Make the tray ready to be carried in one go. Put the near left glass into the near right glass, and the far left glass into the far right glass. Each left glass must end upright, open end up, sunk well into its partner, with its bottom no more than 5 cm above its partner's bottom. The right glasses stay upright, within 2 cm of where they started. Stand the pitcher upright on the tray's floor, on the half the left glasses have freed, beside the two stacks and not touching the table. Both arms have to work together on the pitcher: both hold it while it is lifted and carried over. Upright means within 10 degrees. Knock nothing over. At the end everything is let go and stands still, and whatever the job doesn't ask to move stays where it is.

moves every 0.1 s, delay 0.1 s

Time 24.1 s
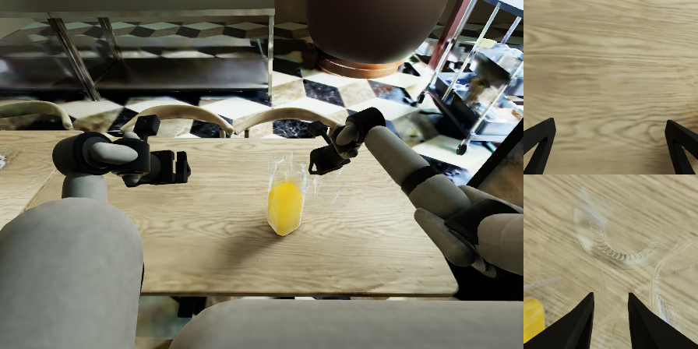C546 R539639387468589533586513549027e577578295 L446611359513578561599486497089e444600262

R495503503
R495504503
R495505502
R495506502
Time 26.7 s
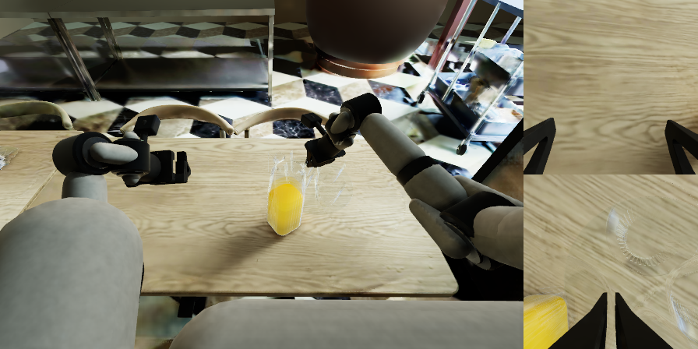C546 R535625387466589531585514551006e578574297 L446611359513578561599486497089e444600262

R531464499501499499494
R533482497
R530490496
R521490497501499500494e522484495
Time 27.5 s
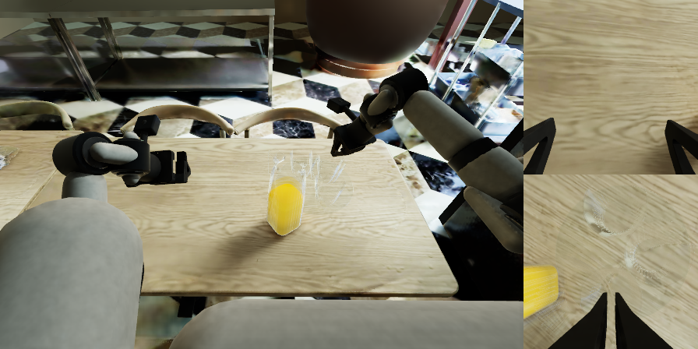C546 R552618383467590529584514552006e591567294 L446611359513578561599486497089e444600262

R508488503
R506489503
R506490502
R505490502e509486499
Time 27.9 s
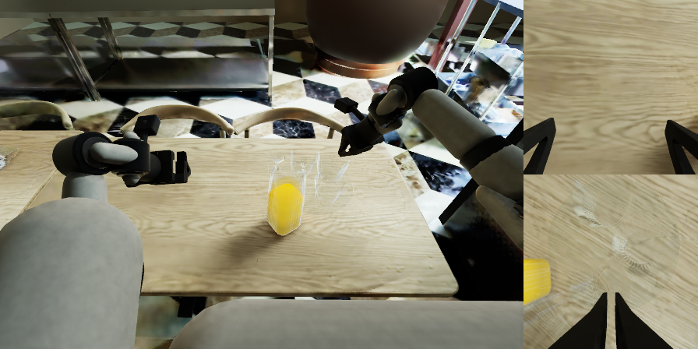C546 R555617382468590529584514552006e593565293 L446611359513578561599486497089e444600262

R504490502502498500494e508485500
R506490505
R506489507
R501490506
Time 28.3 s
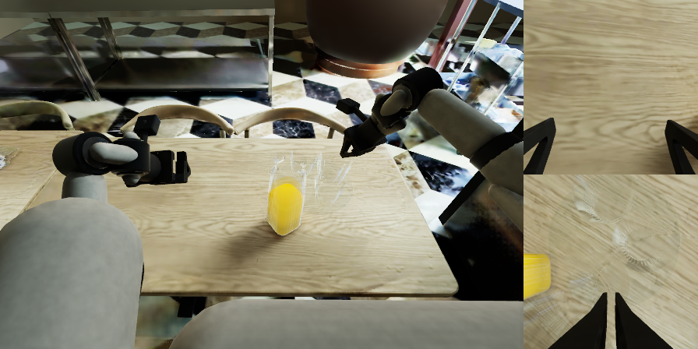C546 R556617381467590528583514553006e595562293 L446611359513578561599486497089e444600262

R500490505
R500490505
R500490505
R501492505
R501494504
R501496502
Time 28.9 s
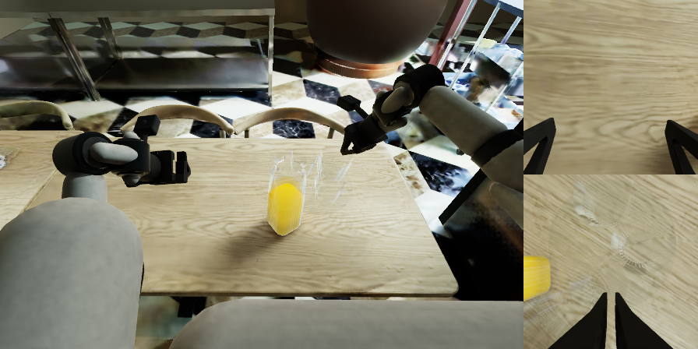C546 R555615382467590529583513554006e595562293 L446611359513578561599486497089e444600262

R501498501
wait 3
R500512500
R500525500
R499533497498501500494
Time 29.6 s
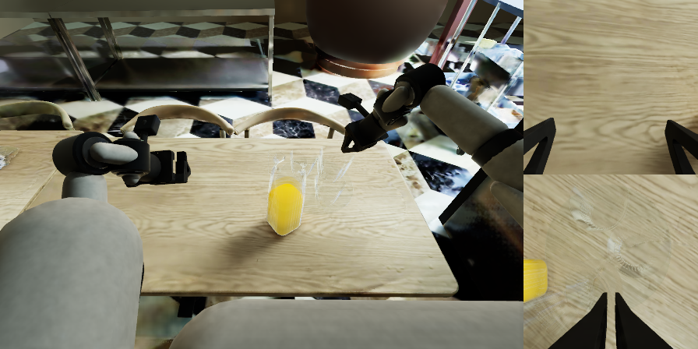C546 R557616384467589532584512554006e595562293 L446611359513578561599486497089e444600262

R495534493496500501494
R494525496
R495512499
R496510499
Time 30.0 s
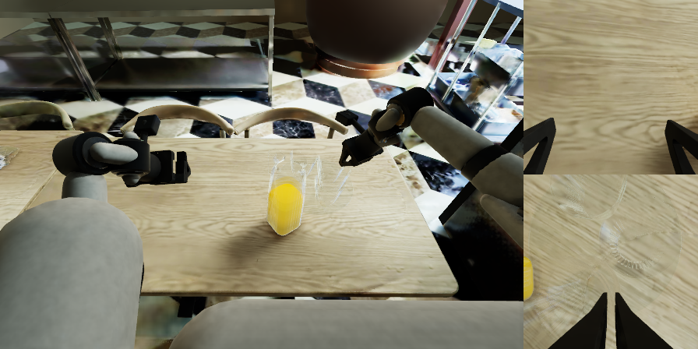C546 R557627383468590529584513553006e594565292 L446611359513578561599486497089e444600262

R495512498
R496513497
R496511496
R495509497
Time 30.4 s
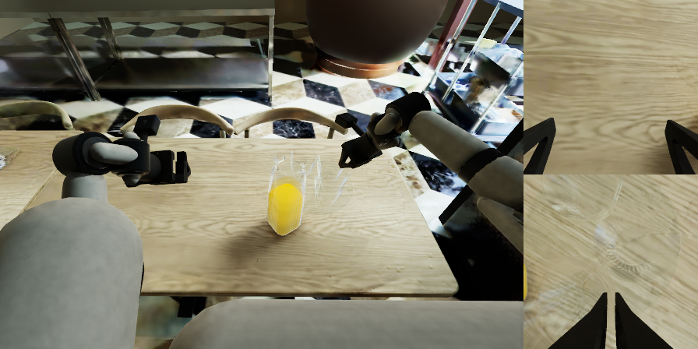C546 R557630384468590530584513552006e593566292 L446611359513578561599486497089e444600262

R496509497
R496510497
R496512497
R496510496
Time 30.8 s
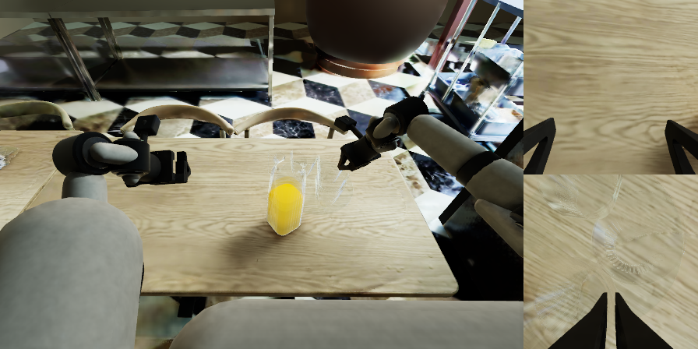C546 R557632384467590530584513553006e593567292 L446611359513578561599486497089e444600262

R496506497
R497504497
R497503497
R497503497
R497503498
R497502498
R497502498
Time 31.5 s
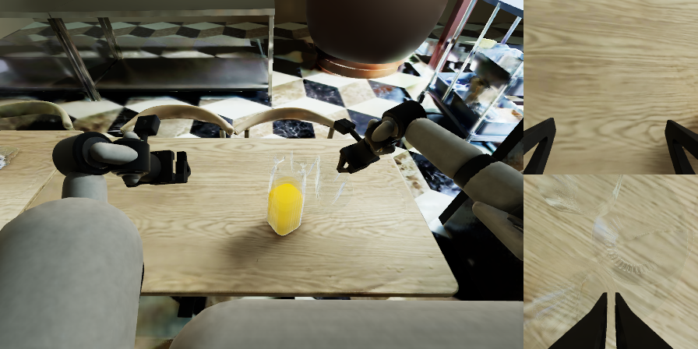C546 R557634383467590530584513553006e592568292 L446611359513578561599486497089e444600262

R498502498
R498501498
R499501498
R500501498
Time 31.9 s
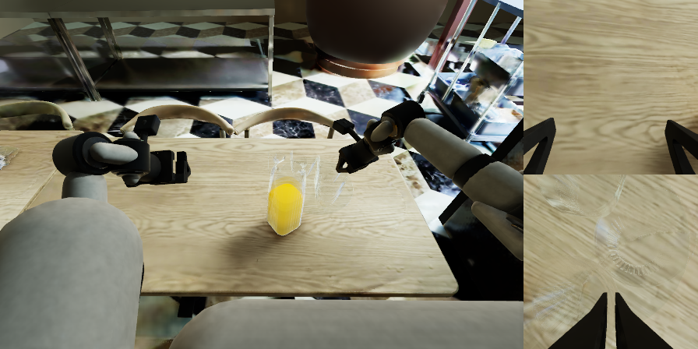C546 R556634383467590530584513553006e592568292 L446611359513578561599486497089e444600262

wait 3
R500501499500500500530
R500501499500500500530
R501500500500500500523
R502494504501500500505
R502493505
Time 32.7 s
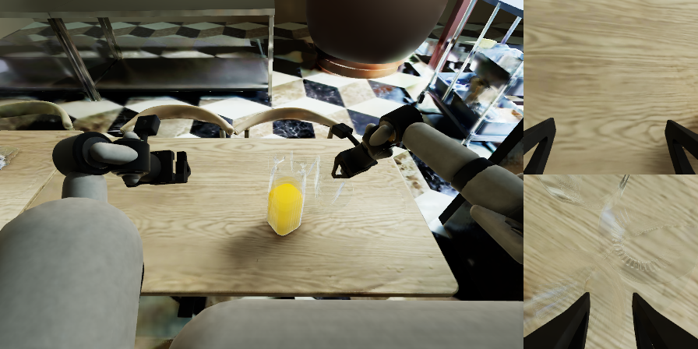C546 R556636382467590528583514553034e592569292 L446611359513578561599486497089e444600262

R502494504
R501497502
R502483501
R503467502
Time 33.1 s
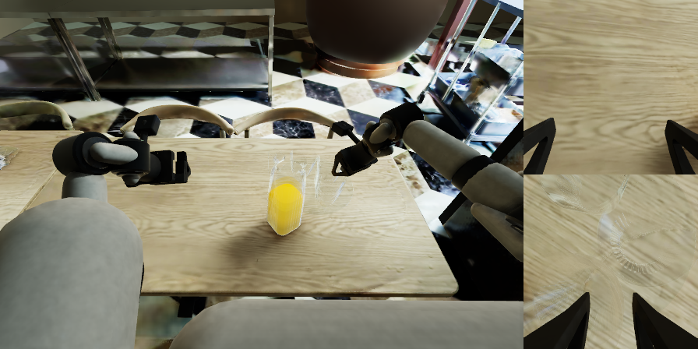C546 R556635382467590529583514553034e592567293 L446611359513578561599486497089e444600262

R490461508504497498500
R477466513507494496500
R465484510507492494500
R460496509508491494500
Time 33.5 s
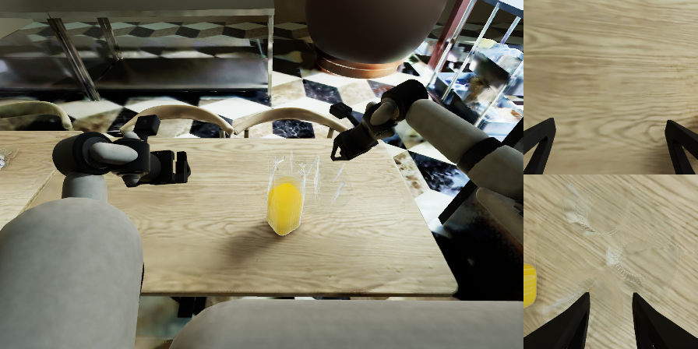C546 R552622386468589532581508558034e592564294 L446611359513578561599486497089e444600262

R461500510508492494500
R477499507505495496500
R478500509506495496500
R474505512508493494500
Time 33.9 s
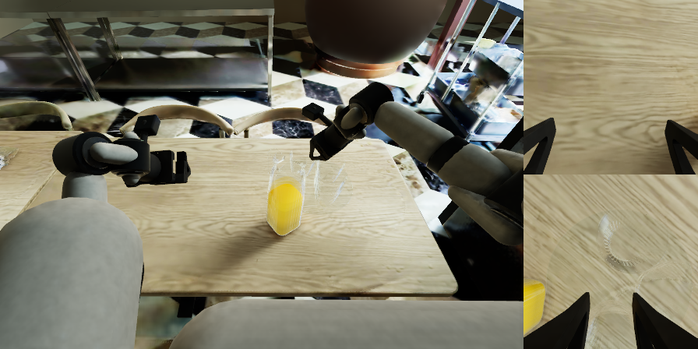C546 R539623389471588536575497566034e585565298 L446611359513578561599486497089e444600262

R471508510507492494500
R475515509504495498500
R486520512
R489524510
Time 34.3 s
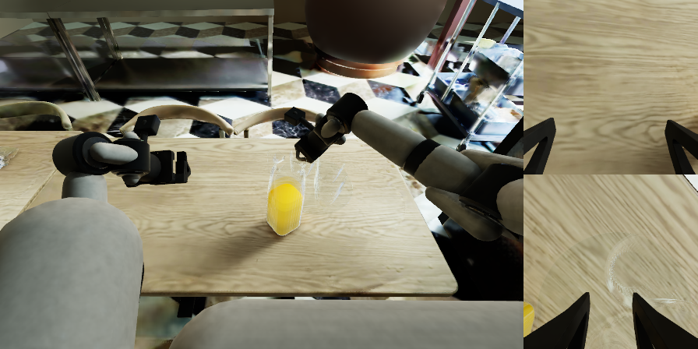C546 R530630394474587542569487571034e577565301 L446611359513578561599486497089e444600262

R488521507
R489510502
R493507502
R496509504
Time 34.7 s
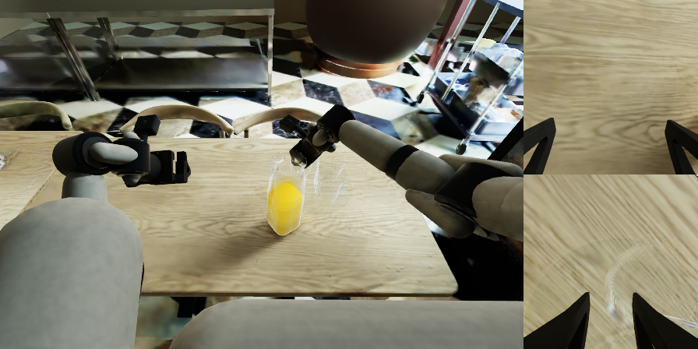C546 R528636396474587542569487571034e572567302 L446611359513578561599486497089e444600262

R496511503
R495509501
R495507501
R496507501
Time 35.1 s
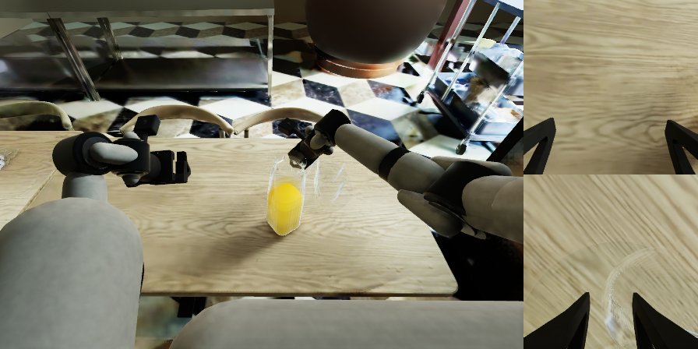C546 R527640398474587542569487571034e568567303 L446611359513578561599486497089e444600262

R496507501
R496507501
R496505501
R497502500
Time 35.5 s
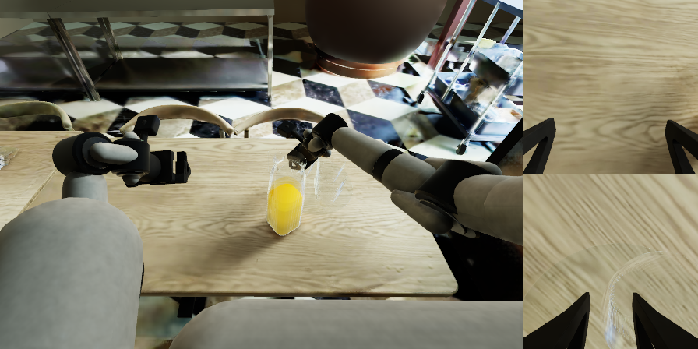C546 R527642399474587542569487571034e566567304 L446611359513578561599486497089e444600262

R498500499
R498500499
hold
hold
hold
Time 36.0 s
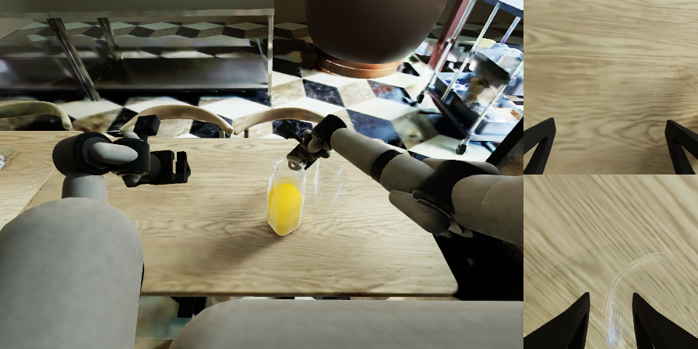C546 R526643399474587542569487571034e565567304 L446611359513578561599486497089e444600262

hold
hold
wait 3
R499498501500500500465
R497497501500500500465
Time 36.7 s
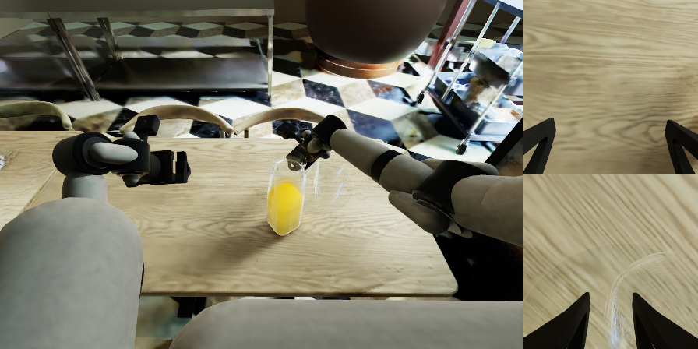C546 R526643399473587542569487571021e565567304 L446611359513578561599486497089e444600262

R497497501500500500479
R499499501500501500492
R500499500500500500492
R500499500500500499492
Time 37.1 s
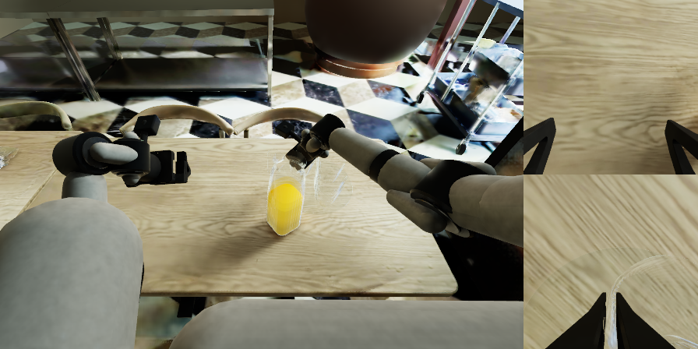C546 R525642399473587542570488571008e565567304 L446611359513578561599486497089e444600262

R500484500
R499468500
R497449503
R502438507
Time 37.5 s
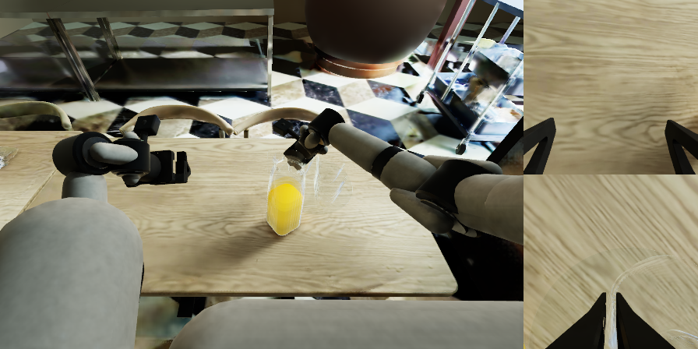C546 R523634397472587539569490572008e568565304 L446611359513578561599486497089e444600262

R511446506502504499492
R517457504501508499492
R524475502500514499493
R527487502500518498493
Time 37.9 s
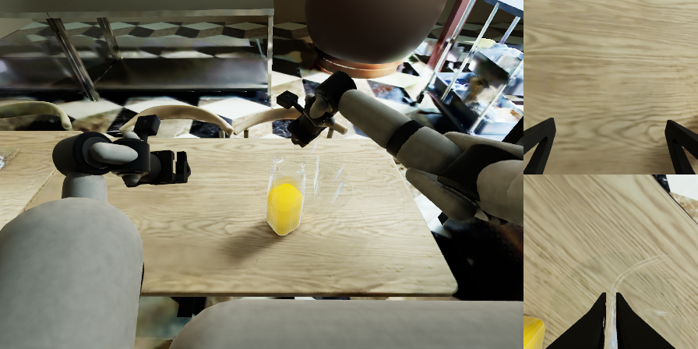C546 R528617399477587543576489564008e572563304 L446611359513578561599486497089e444600262

R526494501500519499493
R521499497499517500493
R509498498500510500493
R508497500500508500493
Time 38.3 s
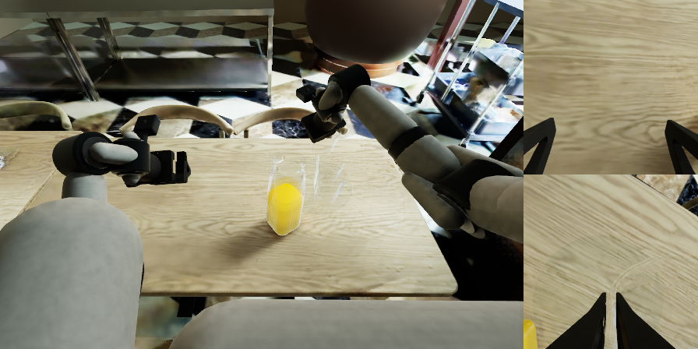C546 R538616399489588547589487544008e571567303 L446611359513578561599486497089e444600262

R510494501500509500493
R512494501500510500493
R508496499500507500493
R501496499501503500493
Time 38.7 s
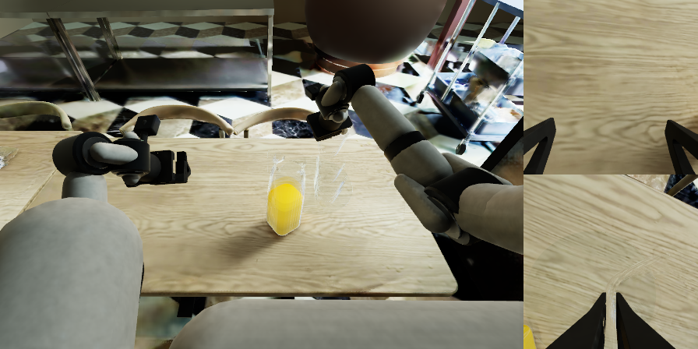C546 R542615399495588547593487534008e569570303 L446611359513578561599486497089e444600262

R503496500501503500493
R506496501500505500493
R508494501500506500493
R506495500500505500493
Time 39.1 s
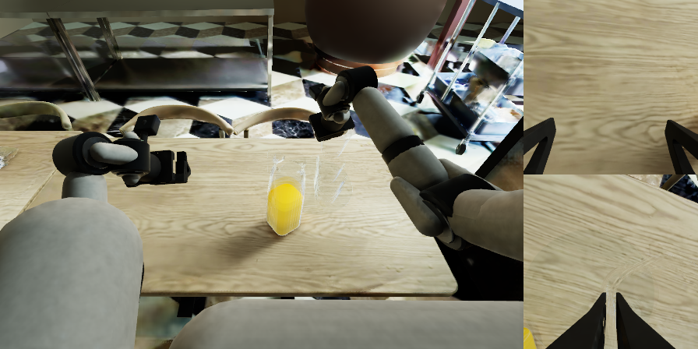C546 R544615399497588548595488528008e567572302 L446611359513578561599486497089e444600262

R505497500500505499493e489507498
R503497500e491505499
R496496500
R496495500
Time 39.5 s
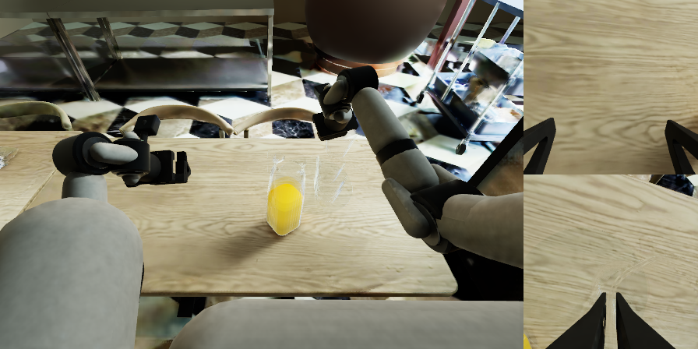C546 R547616399501588547597487522008e565574302 L446611359513578561599486497089e444600262

R498495501
R498496501
R499496501
R499496501
R499497501
R499498500
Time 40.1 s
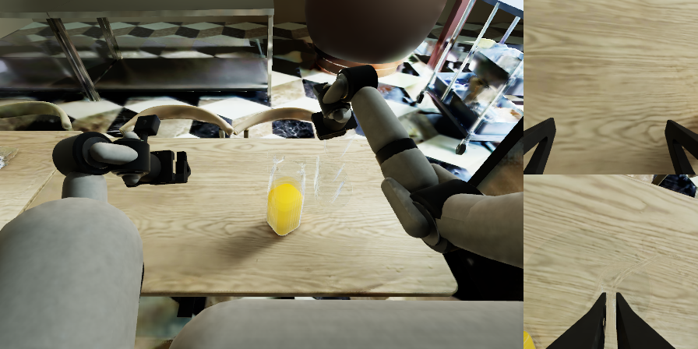C546 R546615399500588548597487523008e564574302 L446611359513578561599486497089e444600262

R500498500
R500499500
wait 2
R500513499
R499526499
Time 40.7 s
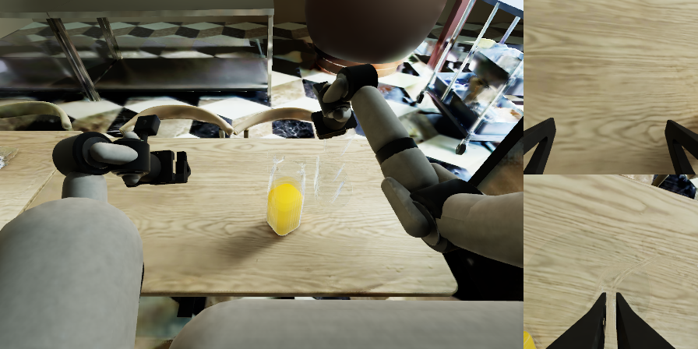C546 R546615399500588548596487523008e564575301 L446611359513578561599486497089e444600262

R500534498
R503533496
R501524498
R501512500
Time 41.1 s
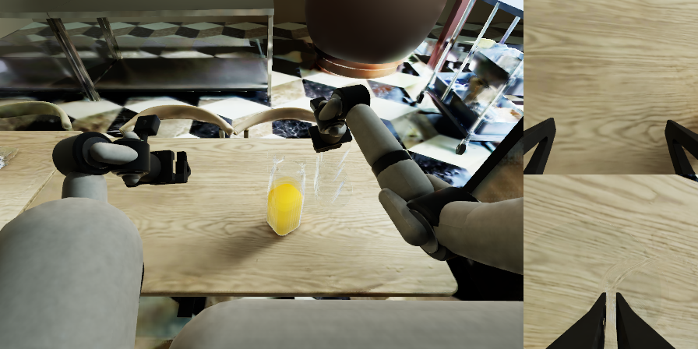C546 R546627398500588547597487523008e564577300 L446611359513578561599486497089e444600262

R500511500
R500512500e493505498
R500513499e492505497
R499510498
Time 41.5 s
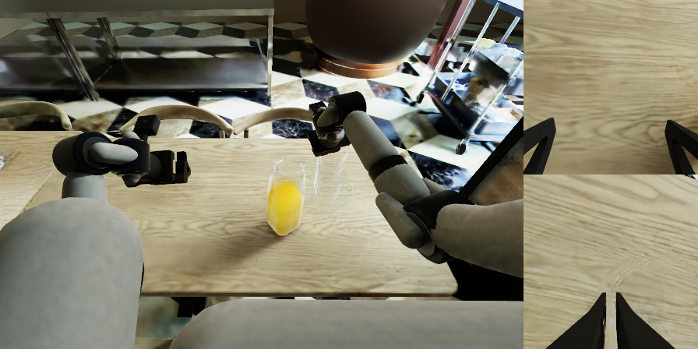C546 R546630398501588547596486523008e563578300 L446611359513578561599486497089e444600262

R500508500
R501506502
R502508501
R502508501
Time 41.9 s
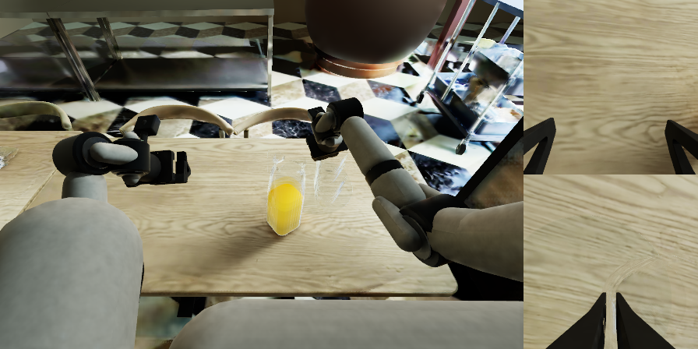C546 R545633398500588547596487523008e562579299 L446611359513578561599486497089e444600262

R501506500
R501503500
R501502500
hold
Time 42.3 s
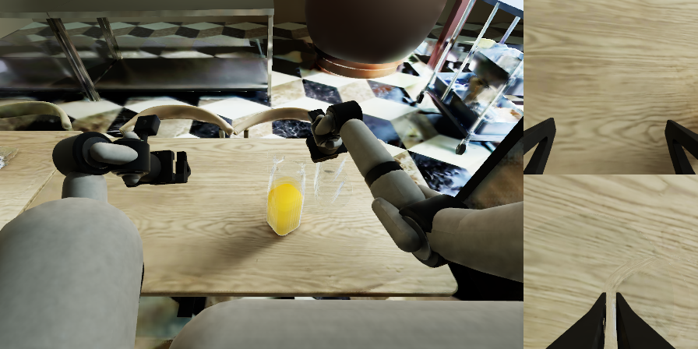C546 R545634398500588547596487523008e562579299 L446611359513578561599486497089e444600262

hold
hold
hold
hold
hold
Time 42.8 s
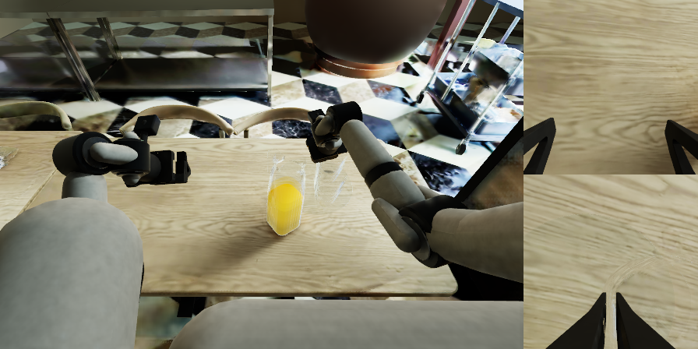C546 R545635398500588548596487523008e562579299 L446611359513578561599486497089e444600262

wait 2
R501499500499499499540
R501499500499499499540
R500498500500500500540
R499500499500500500540
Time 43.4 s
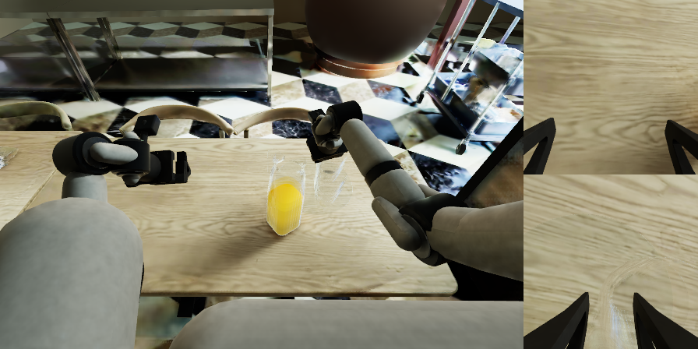C546 R546634398501588547596487523042e562579299 L446611359513578561599486497089e444600262

R499500499500500500540
R499500499499500500526
R500500499499500500510
hold
